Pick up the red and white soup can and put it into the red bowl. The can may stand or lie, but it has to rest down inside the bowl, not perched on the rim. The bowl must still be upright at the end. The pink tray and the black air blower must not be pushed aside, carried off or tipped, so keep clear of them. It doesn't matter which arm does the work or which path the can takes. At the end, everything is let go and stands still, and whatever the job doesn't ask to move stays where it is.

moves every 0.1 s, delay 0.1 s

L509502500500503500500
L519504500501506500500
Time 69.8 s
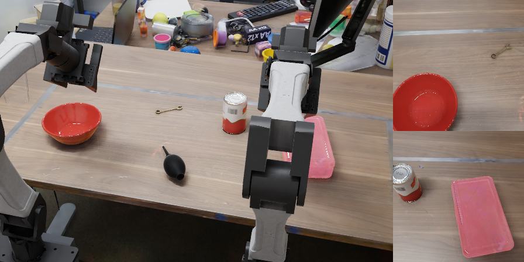C537 R550672493516569571598498480073 L430671520516570570597503475074

L532507501502510499500
L541511501502512499500
L540515502501512499500
L540521502500511500500
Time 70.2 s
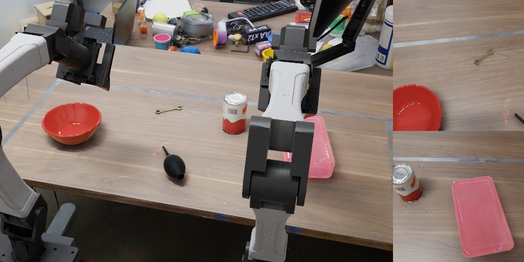C537 R550672493516569571598498480073 L442670520526565571593503463074

L541525503499511500500
L544526503500511500500
L532522503499508500500
L532521504500507499500
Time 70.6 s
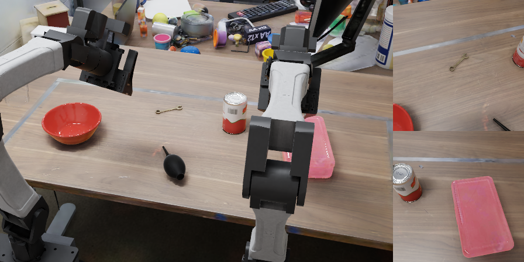C537 R550672493516569571598498480073 L455674521536564568587503452074

L534520505500507499500
L543523505501509498500
L534523503499508499500
L532523504500507499500
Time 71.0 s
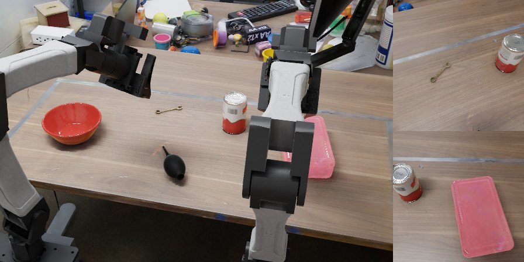C537 R550672493516569571598498480073 L466677522543561566583503444074

L534522506500506499500
L543524506501508498500
L535523504500506499500
L533520507501505498500
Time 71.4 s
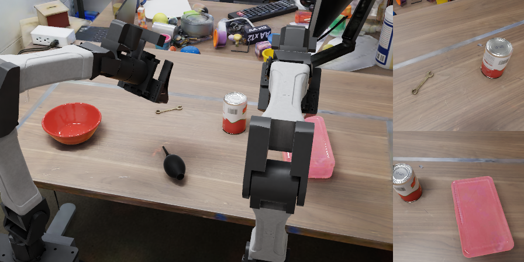C537 R550672493516569571598498480073 L477682524548560564579503438074

L535516509502505497500
L543518511502506497500
L535516509501505498500
L535514511501504497500
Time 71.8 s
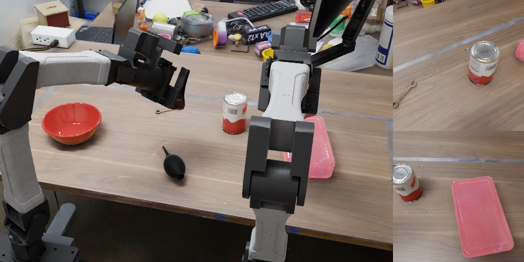C537 R550672493516569571598498480073 L488687526553558562575503434074

L536512514502504496500
L543514516503505496500
L535514511502504497500
L533517511501504497500
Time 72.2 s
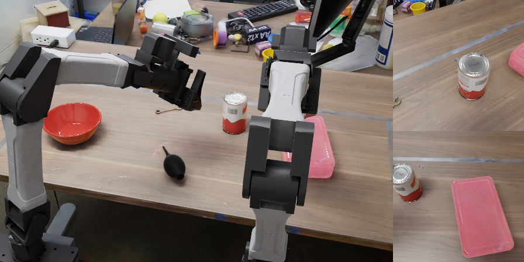C537 R550672493516569571598498480073 L499690530557555562572502431074

L531516513501503497500
L533516515501503497500
L526515509500502498500
L521515506
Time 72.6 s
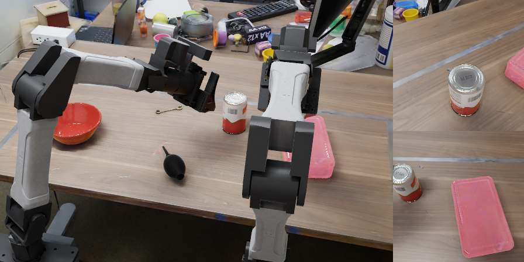C537 R550672493516569571598498480073 L506693535559552562571502430074

L518514506499502499500
L517514508
L515516507
L513517504499502500500
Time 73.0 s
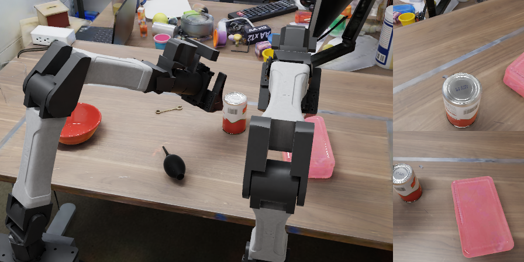C537 R550672493516569571598498480073 L510694538560550562571502430074

L511515501
L510514501
L511513502
L512514503
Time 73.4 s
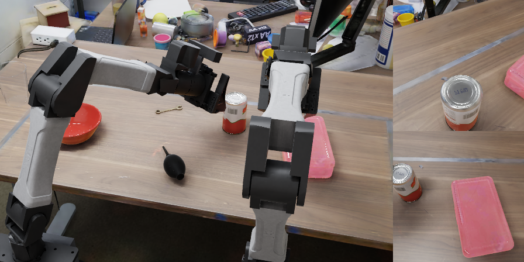C537 R550672493516569571598498480073 L511695539560550562571502430074

L511515502
L509516499
L507515497
L505514497
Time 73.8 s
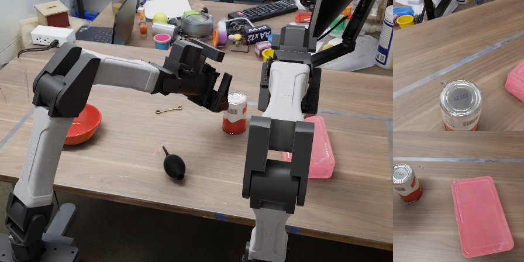C537 R550672493516569571598498480073 L513696540561549562571502429074

L505513497
L505513498
L505513498
L505513498
L505513497
L504514497
L504513497
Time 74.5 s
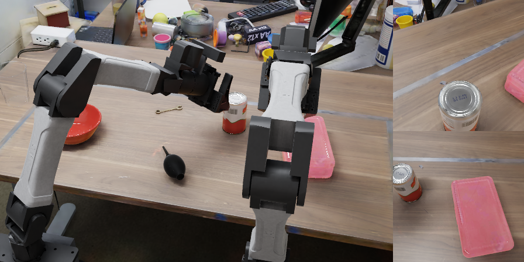C537 R550672493516569571598498480073 L513697540561550562571502429074

L503510497
L503509497
L503509497
L503509497
L503509497
L503508498
L502506498
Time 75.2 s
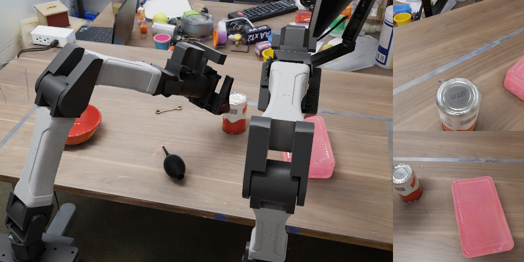C537 R550672493516569571598498480073 L514698540561551561570502429074

L501503499
hold
hold
L504502505500500499500
L509506510501499499500
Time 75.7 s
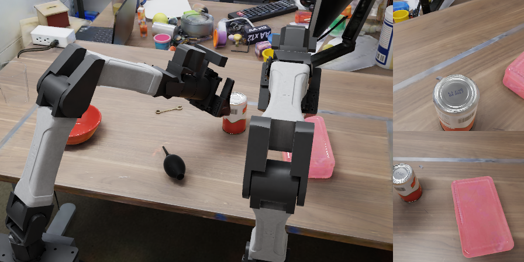C537 R550672493516569571598498480073 L515699540561551561570501428074

L515511519501499498500
L519515523501499498500
L519516524502499498500
L518514522502499498500
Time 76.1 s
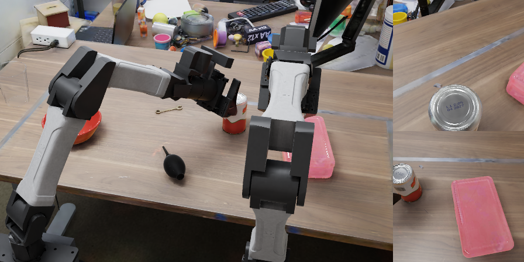C537 R550672493516569571598498480073 L521705546562550561570501428074

L515510520502499498500
L514507519502499498500
L511504516502499498500
L509505513
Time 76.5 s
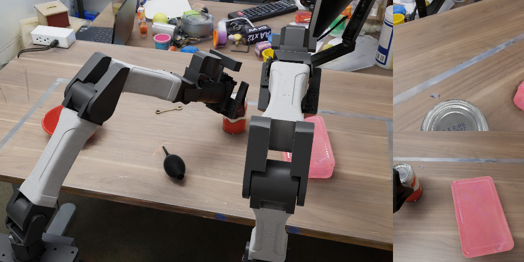C537 R550672493516569571598498480073 L526708551562548562570501429074

L506505510
L504505508
L501504505500499499460
L499503503500499500460
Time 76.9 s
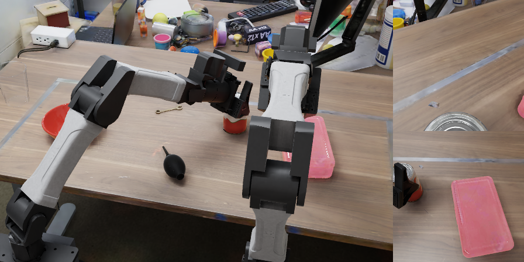C537 R550672493516569571598498480073 L528709553563546563570501429064

L498503502500500500460
L498503502500499500460
L498503502500500500460
L498496502
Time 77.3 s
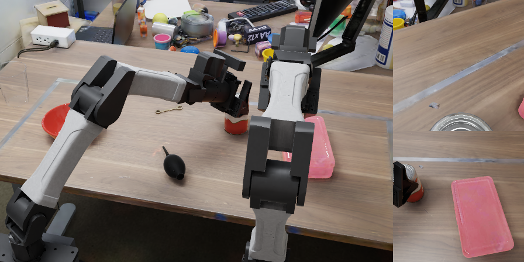C537 R550672493516569571598498480073 L528709553563546563570501429064

L498489502
L498475502
L498461502
L499447502
L500434504503499497490
L501431506504499495490
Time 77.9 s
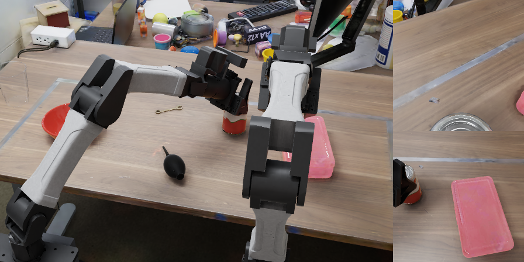C537 R550672493516569571598498480073 L528704553560553560570501428064

L501432506505499494490
L500444504505499494490
L499454503505499495490
L499460503505499495490
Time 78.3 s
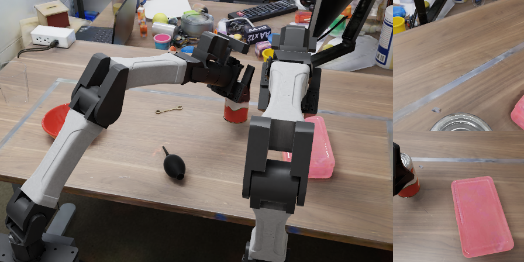C537 R550672493516569571598498480073 L528699553560553560570501429064

L500459504506499494490
L502455506507499493490
L503454507508499492490
L503454507508499492490
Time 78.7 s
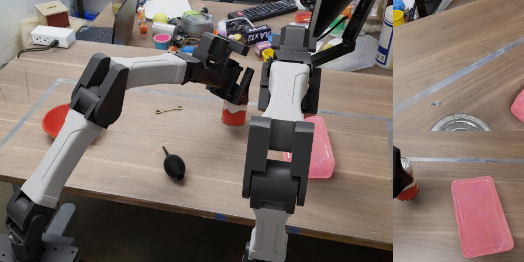C537 R550672493516569571598498480073 L527700552559555559570501429064

L503453507508499492490
L503453507508499492490
L503453507508499492490
L503453507508499492490
L503453507508499492490
L503455507508499492490
L502458506508499493490
L502463506507499493490
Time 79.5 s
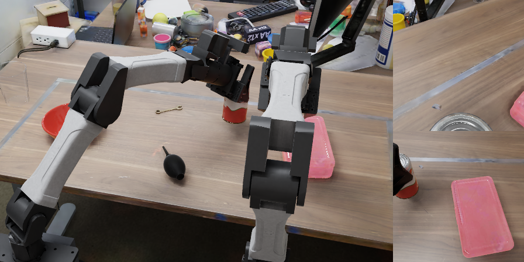C537 R550672493516569571598498480073 L528696553560553560570501429064

L502471506506499494490
L501477506505499495490
L501481505504499496490
L501481505504499496490
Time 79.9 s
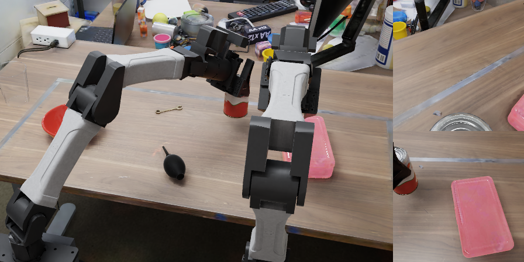C537 R550672493516569571598498480073 L528693553561551561570501429064

L501481505504500496490
L501481505504500496490
L501481505504499496490
L501481505504500496490
L501481505504500496490
L501481505504500496490
L497473504504499496490
L493464504504499496490
L480452502504497497490
L467442500504496497490
L456447500503494498490
L449462499502493499490
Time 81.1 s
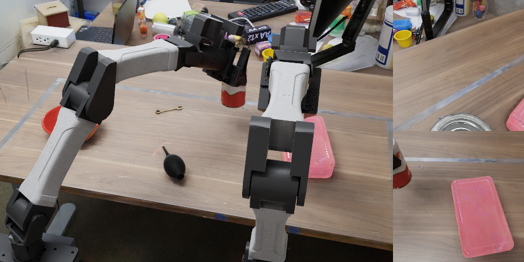C537 R550672493516569571598498480073 L520675553561544565573501431064

L448485497499493501490
L463509497496495504490
L466521498496495504490
L463523498496495504490
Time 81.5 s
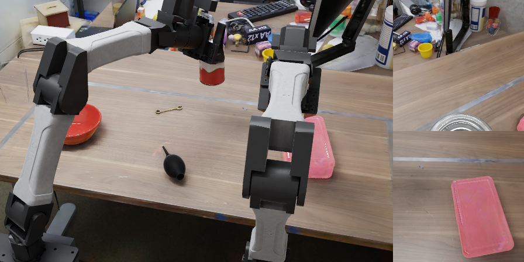C537 R550672493516569571598498480073 L508669554558543569577501436064

L455520494496494503490
L466508497499495501490
L464497500502494499490
L464494501503494498490
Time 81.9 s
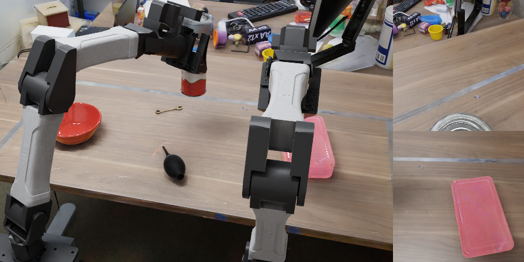C537 R550672493516569571598498480073 L496674552552549570580501440064

L457499498502493499490
L469503499501495500490
L466506500501494500490
L464508500501493500490
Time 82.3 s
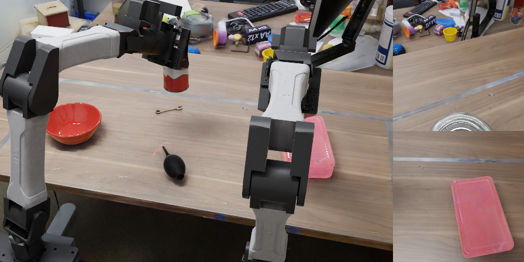C537 R550672493516569571598498480073 L483671551548546575584501446064

L456511497500492501490
L467509498500494501490
L465506501501493500490
L463506500501493500490
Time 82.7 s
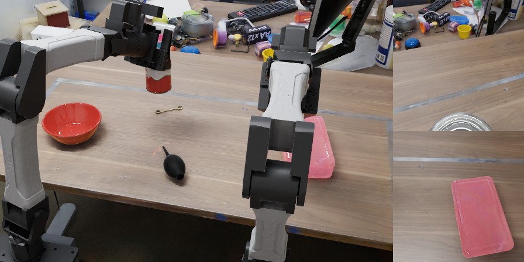C537 R550672493516569571598498480073 L473671550543546578587501452064

L457510497500491501490
L467510498499493501490
L465509499500493501490
L462511499499492501490
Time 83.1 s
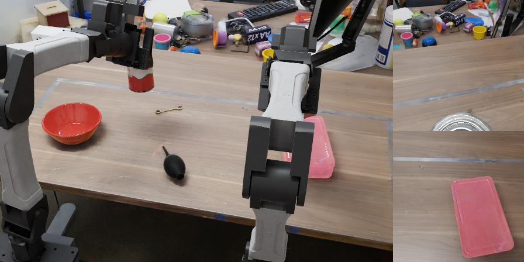C537 R550672493516568571598498480073 L460669549536545582591501459064

L456514496498491501490
L465513498498493501490
L465513497498492501490
L464515496498492501490
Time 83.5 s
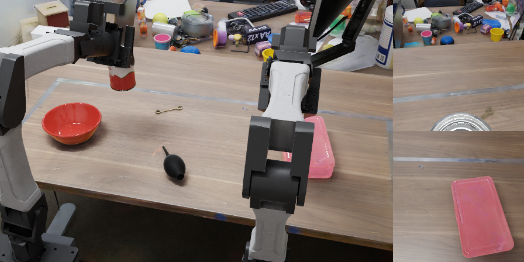C537 R550672493516568571598498480073 L448669549529544585595501468064

L458517494497491501490
L466516496498492501490
L464517497498491501490
L463520496498491501490
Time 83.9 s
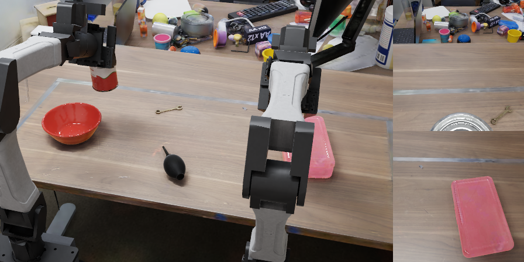C537 R550672493516568571598498480073 L437669548521544587597501476064

L461522496497490501490
L459524497498490501490
L463523498499490501490
L470524498499492501490
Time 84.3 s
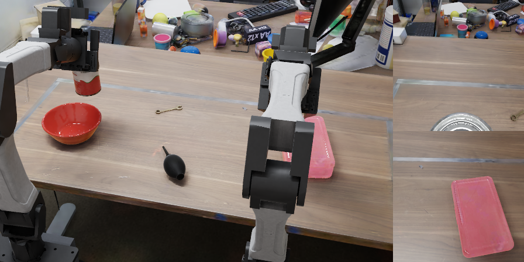C537 R550672493516568571598498480073 L425672546512546588599500486064

L481520499499495501490
L485518501500496501490
L487518501500496501490
L486519500500496501490
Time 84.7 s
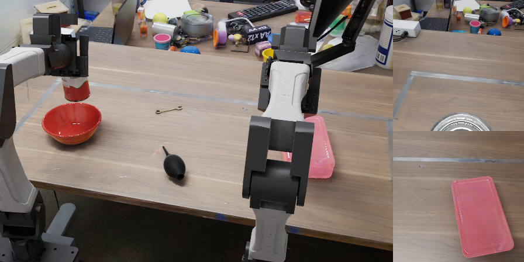C537 R550672493516568571598498480073 L420675546508546588600500491064

L486519500499496501490
L487518500499497501490
L489517500500497501490
L490518500
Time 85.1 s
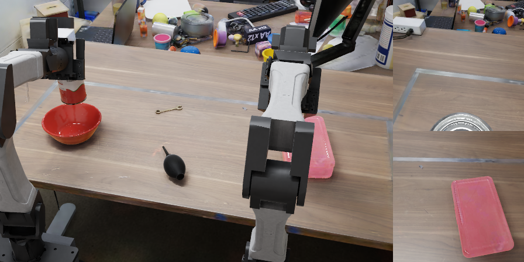C537 R550672493516568571598498480073 L416678546505546589600500494064

L491519499499497501490
L492517499
L494514500
L495513500
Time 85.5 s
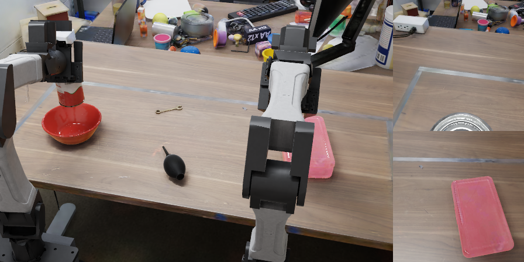C537 R550672493516568571598498480073 L416679546505545589600500494064

L495514499
L495514499
L495515499
L496515499
L496515499
L496515499
L496515498
L496515498
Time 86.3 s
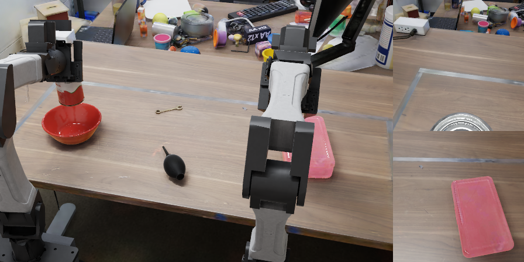C537 R550672493516568571598498480073 L415679546505545589600500495064

L496513498
L496510500
L496509500
L497509500
L497509500
L497509500
L497509500
L497509500
L497509500
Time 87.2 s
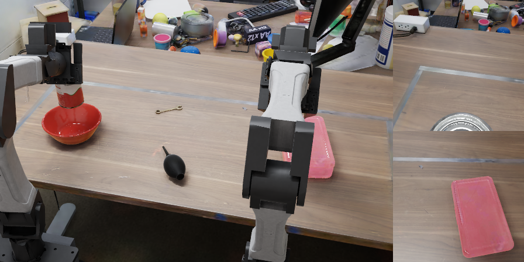C537 R550672493516568571598498480073 L415680546504545589600500495064

L497509500
L498508500
L498506500
L499504501
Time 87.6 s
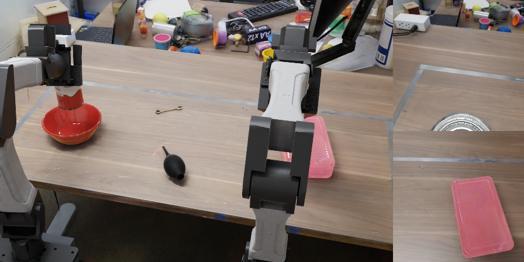C537 R550672493516568571598498480073 L415681545504546589600501495064

L499504501
L499505501
L499513501
L499522501
L499536500
L499545500
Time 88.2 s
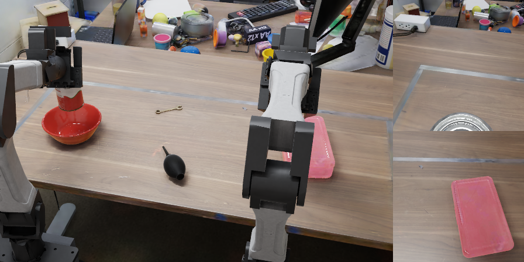C537 R550672493516568571598498480073 L415685545504545589600501495064

L499547502
L499544504
L499536506
L499529507
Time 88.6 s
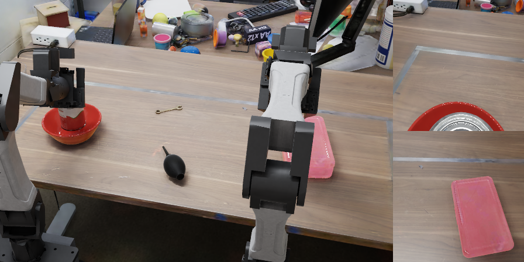C537 R550672493516568571598498480073 L415700543504549587600500495064

L499524507503500500490
L499523507
L499522506
L500521504
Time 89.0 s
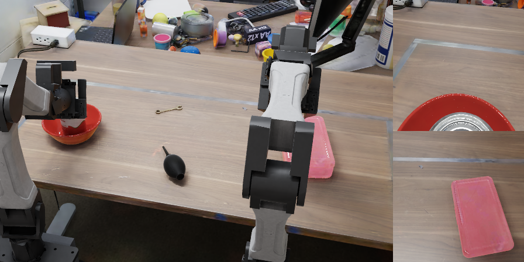C537 R550672493516568571598498480073 L414707545504547588600500496064

L500519502
L501520500
L501520498497500500514
L501520496496500501511
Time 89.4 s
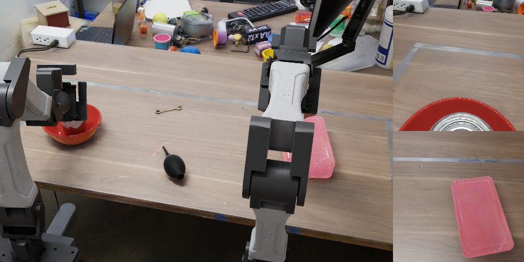C537 R550672493516568571598498480073 L414707547503542591600501496064

L501520494495501500510
L500523492493500500500
L500530488489500501500
L501534486487500501500
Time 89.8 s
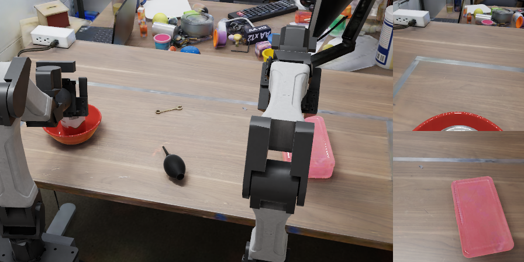C537 R550672493516568571598498480073 L414704549504535593600501496074

L501535485487501501500
L500535485487500501500
L500529483486500501500
L500523481485500501500
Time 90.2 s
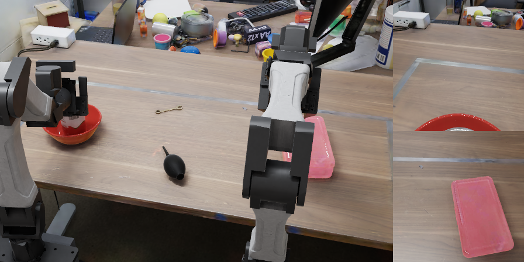C537 R550672493516568571598498480073 L414703549504535594600501496074

L499512477484500501500
L499500473484500501500
L499489465483500501500
L499485458481500501500
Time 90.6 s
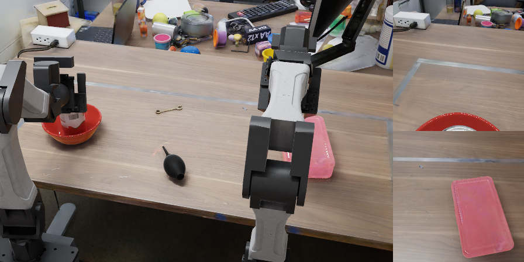C537 R550672493516568571598498480073 L414693545504535594600501496074

L499493449479500501500
L498505444477500501500
L498521447475500501500
L498530453475500501500
